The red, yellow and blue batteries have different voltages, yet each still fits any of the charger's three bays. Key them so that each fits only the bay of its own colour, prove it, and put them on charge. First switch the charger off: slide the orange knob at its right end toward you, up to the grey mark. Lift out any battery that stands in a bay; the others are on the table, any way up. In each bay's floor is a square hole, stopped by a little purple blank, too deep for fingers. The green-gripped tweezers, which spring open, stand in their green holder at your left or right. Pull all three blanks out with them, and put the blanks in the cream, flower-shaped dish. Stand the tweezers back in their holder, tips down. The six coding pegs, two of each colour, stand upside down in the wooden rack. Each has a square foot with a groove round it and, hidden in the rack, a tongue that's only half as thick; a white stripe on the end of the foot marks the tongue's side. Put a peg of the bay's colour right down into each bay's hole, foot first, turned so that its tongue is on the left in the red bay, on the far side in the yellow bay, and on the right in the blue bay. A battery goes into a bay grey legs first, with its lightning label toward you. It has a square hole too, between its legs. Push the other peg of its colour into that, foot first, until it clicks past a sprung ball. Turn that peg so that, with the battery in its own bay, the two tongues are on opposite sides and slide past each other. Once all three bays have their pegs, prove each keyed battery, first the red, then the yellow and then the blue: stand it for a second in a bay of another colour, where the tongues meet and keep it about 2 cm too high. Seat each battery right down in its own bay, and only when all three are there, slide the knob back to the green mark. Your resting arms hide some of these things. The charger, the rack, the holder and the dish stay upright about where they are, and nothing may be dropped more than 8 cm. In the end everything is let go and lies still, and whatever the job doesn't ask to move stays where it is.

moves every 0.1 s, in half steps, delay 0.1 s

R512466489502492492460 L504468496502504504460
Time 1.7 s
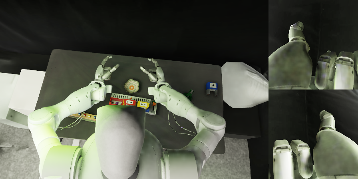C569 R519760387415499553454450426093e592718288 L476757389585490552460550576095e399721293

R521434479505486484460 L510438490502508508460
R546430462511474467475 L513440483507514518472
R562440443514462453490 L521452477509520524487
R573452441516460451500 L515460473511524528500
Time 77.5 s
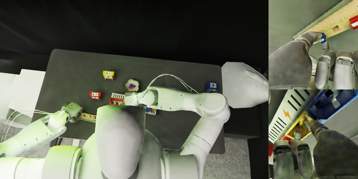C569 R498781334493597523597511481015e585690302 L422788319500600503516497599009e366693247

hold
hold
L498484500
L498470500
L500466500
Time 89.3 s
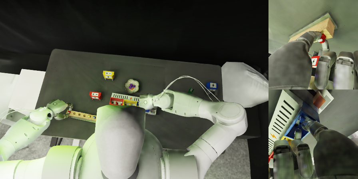C569 R519782330496598520596509474010e598687291 L406788322518598498515499599010e366691243

hold
hold
hold
L500484500
L500470500
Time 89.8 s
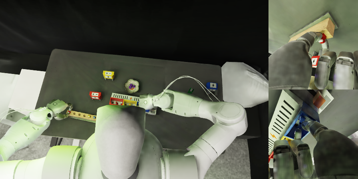C569 R519782330496598520596509474010e598687291 L406787322518598498516499599008e366691242

L500466502
L498464502
L498464500
L498466500
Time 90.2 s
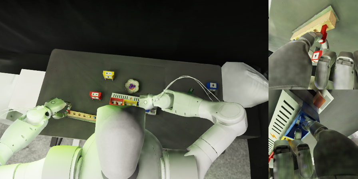C569 R519782330496598520596509474010e598687291 L406780322518598498516499599008e366691237

L498480500
L500496500
hold
hold
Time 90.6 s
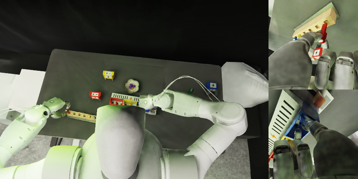C569 R519782330496598520596509474010e598686291 L406777322518598498516499599008e366690235

R500470500 L516480507489492484494
R500440500 L533460515479484467494
R466440510487510527516 L543464520470480455494
R433448515472522553516 L551474522466476447494
R427454515469524559507e492524510 L555476524466476445494
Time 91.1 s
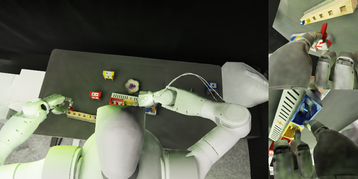C569 R515772330488598515594517470017e600685289 L413771324541590487506512599008e366691238

R427454515469522559500e487528515 L553476522464476446494
R425454513471522557500 L553476522464476448494
R425454513471522557500 L555478522464476448494
R425454513469522557500 L555480520464476446494
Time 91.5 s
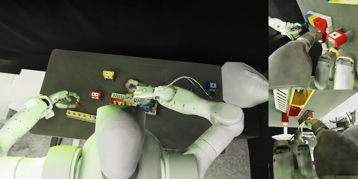C569 R497760334441581498567548443024e597693292 L426764330581554477497542591008e366692250

R423454513469524559500 L555478520464476446494
R423456513471522559500 L555478520464476446494
R422456511471522557500 L553478520464476446494
R420474508478516541500 L553480520464476448494
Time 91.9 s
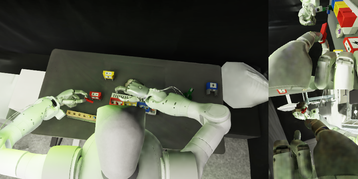C569 R480750338411545497530554422024e591706295 L438759335599509486504566575008e368695259

R418496504487510527500 L555478520464476446494
R452500502493504512500e468550497 L557478517464478446494
R488500499e499530484 L555480520464476446494
L531488511481486471494
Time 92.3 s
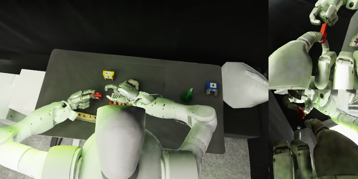C569 R467748338404529499517551416024e582717296 L450754340594467509523579557008e371698266

L508498500
hold
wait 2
R484500499504502498500
R470502497508506494500
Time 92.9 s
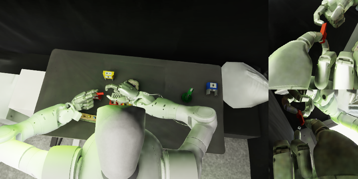C569 R466748339405530500516551416024e582719296 L452753340591460514527580554008e372700268

R464502498508506494500
R464502498506504494500e480512505
R480500497504502496475e492514498
R496500498500500500475
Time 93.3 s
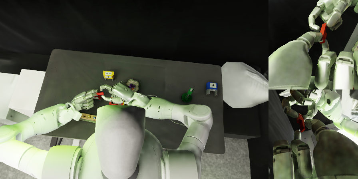C569 R460749338406534505516555418017e578719298 L452753340591460514527580554008e372700268

R500498500500500500494
R500500500500500500494
R500500500500500500494
hold
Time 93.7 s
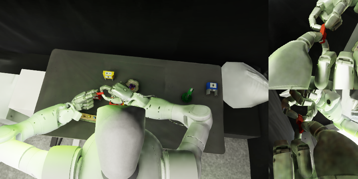C569 R459749338406534505516554418009e578720298 L452753340591460514527580554008e372700268

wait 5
L500500500500500500523
L500500500500500500523
L500500500500500500515
hold
hold
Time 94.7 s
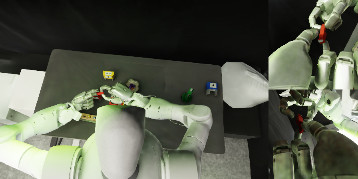C569 R459749338406534505516554418009e578720298 L452753340591460514527580554026e372700268

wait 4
L472514495
L442526491
L458526498519510523529
L482522511538520546529
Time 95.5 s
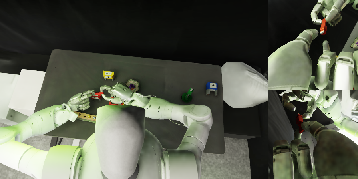C569 R459749338406534505516554418009e578720298 L445756339592464511525579556034e371699267

L489518517542522552513
L489518515542522552500
L489518515542522552500
L489518517542522552500
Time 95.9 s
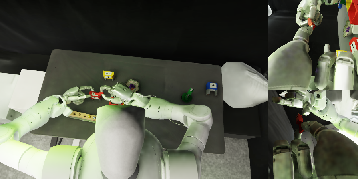C569 R459749338406534505516554418009e578720298 L442761342599503488507564577054e371697268

L487520517542520552500
L489520515542520552500
L489518515542522552500
L487518517542522552500
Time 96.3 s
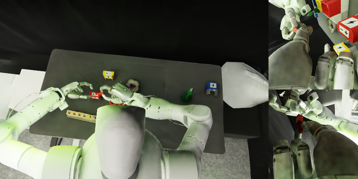C569 R459749338406534505516554418009e578720298 L440765345589542481501540591054e371695269

L487520515542522552500e498498492
L489518515542522552500e498500492
L500534510534516541500
L514544507525510529500
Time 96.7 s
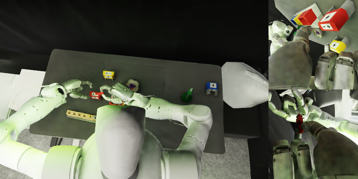C569 R459749338406534505516554418009e578720298 L437771348558581490508507599054e371694268

L512528499511506516500
L504506500
hold
hold
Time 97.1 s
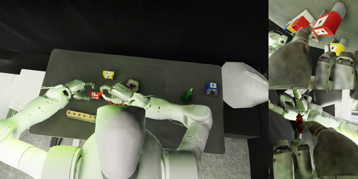C569 R459749338406534505516554418009e578720298 L439775349550587494512500599054e372695271

hold
L508518500502500498500
L518536499
L524542497
Re504516490 L524542497
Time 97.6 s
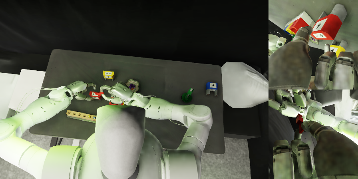C569 R459749338406534505516554418009e578720298 L441780349550586495512499599054e373696273

Re504516490 L514524497500498500460
L504506500500498500460
L500500500500500500472
L500500500500500500473
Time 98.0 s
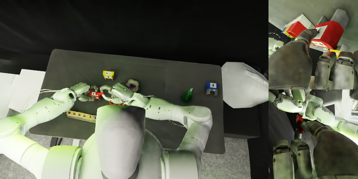C569 R460749338406535505516554418009e578721297 L444784348550586495511499599030e375698276

L500500500500500500473
R539492512474504511494
R575482523447510524494
R587492526441512527494
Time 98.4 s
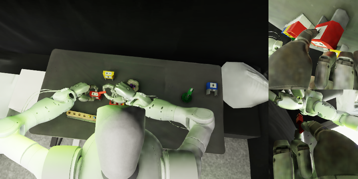C569 R465747340404528502510543410009e582722293 L444784348550586495511499599030e375698276

R587502524443510525494
R587514524443510525494 L500470500
R585522524441510527494 L500440500
R585528522441510527494 L493430514487490477490
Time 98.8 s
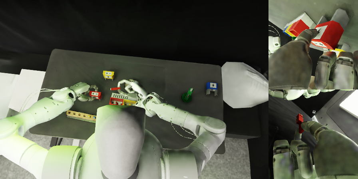C569 R484748345400509502498499400009e593723283 L444780348550586495511500599030e374697274

R587532522443510527494 L487430525472478453490
R587532524443510527494e528504453 L507440526470476447490
R585532524443510525494e526500457 L527452521472478447490
R585534524441510525494 L553464518470478449490
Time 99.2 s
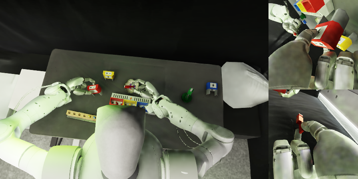C569 R503754351401491510495454411009e600723273 L445766353577563490499518598030e373696272

R587532524441512527494 L571474517470478449490
R549518512469506513494 L585482514470478447490
R510504502 L593484514470476447490
L595484512470478447490
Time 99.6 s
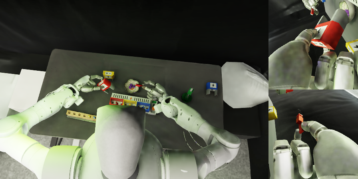C569 R516760355404482520499428431009e603721269 L460760357597525496493542590030e377702278

L595484512470478447490
L595484512470478447490
L595484512470478447490
R468494505 L554494506483488471490
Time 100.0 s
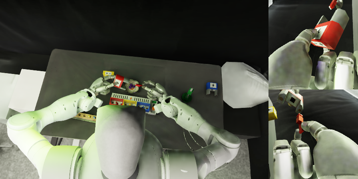C569 R516759355404482520499428430009e603722269 L481756360598485512500564577030e385711285

R435488513 L514500499496500494490
R456492508
R490498500 Le498510492
Le498510492
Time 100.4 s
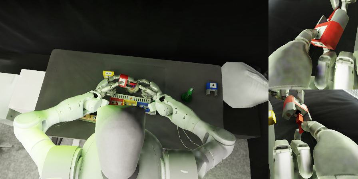C569 R508758356404482519499428430009e600724272 L485756360596478516503567574030e388715287

hold
hold
hold
hold
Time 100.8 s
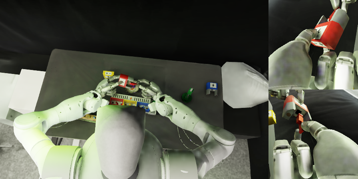C569 R508758356404482520499428430009e600724272 L485756360596478516503568574030e388716286

hold
hold
hold
R492496502502506496494
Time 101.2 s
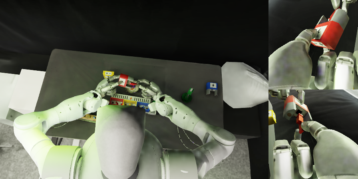C569 R508758356404482520499428430009e600724272 L485756360596478516504567574030e388716286

R486494503504512490494
R484492501502512490494
R486492501502512490494
R486496503502506494494
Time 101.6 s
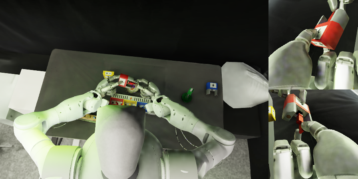C569 R505757357405489527488430430009e600724272 L485756360596478516504568574030e388716286

R486498503
R488498503
R488498503
R492498502
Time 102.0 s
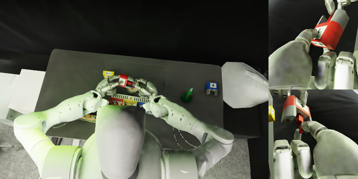C569 R502756357405490529486430430009e599725273 L485756360596478516503567574030e388716286

hold
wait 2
R490498502
R482496505
R478496503 L502498498
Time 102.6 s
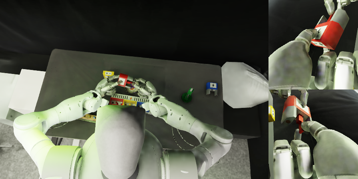C569 R501756358405490529485430430009e598726274 L484756361596478517502567574030e388716286

R476494501 L506498494
R476494501 L508498494
R476494503 L508498494
R484496501 L508500494
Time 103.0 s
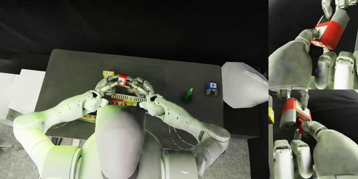C569 R497756359405490529486430430009e596727276 L484756361596478517502567574030e388716285

R496500498 L504500498
L504500496
L504500496
L504498496
L504498496
L504500496
L504500496
L504500498
L504500498
L504498496
L504498496
L504500496
R498500500500500500516 L504500496
R498500500500500500516 L504500498
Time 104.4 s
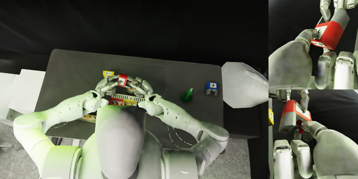C569 R496755359405490529486430430009e595727277 L484756361596478517503568574030e388716286

R498498498500500500510 L504500498
hold
hold
hold
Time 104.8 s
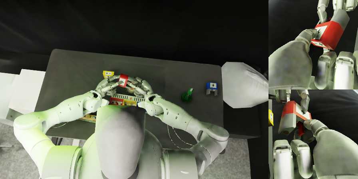C569 R496755359405490529486430430020e596727276 L485756360596478515504567574030e388716286

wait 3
R532506493 L492498500
R565510487 L484496503
R579504486513486479500 L499500484517512525490
R581496486526472461500 L516504463532524551490
R586494490530470455500 L520502461534526555490
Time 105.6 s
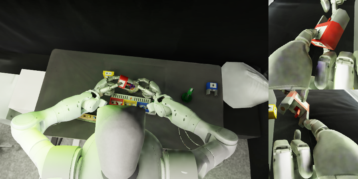C569 R509756356402499521485438423020e603720272 L485756357599491507500561579030e386713286

R584496488530470455500 L518502461534526555490
R584494488528470455500 L518502461537526556490
R584492488528470455500 L520502461537524556490
R584492488530470455500 L520502461534526555490
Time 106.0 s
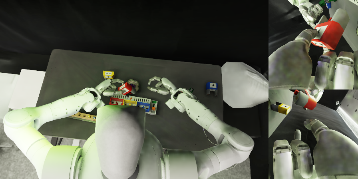C569 R527755353405531500487462408020e610708267 L489757348593535491496536593030e384703288

R582494488530470457500 L520502461534526555490
R582494488528470457500 L520502459534526555490
R584494488528470455500 L522502459534526555490
R582492488530470455500 L519516467530522547490
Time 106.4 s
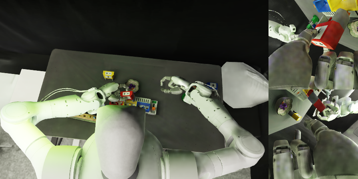C569 R545754350423563490502487401020e614700262 L494759339567573489506510599030e387693293

R582492488530468457500 L517530473524518537490
R546494494515482477500 L509520486511510520490
R508496500 L504502496
R498500498
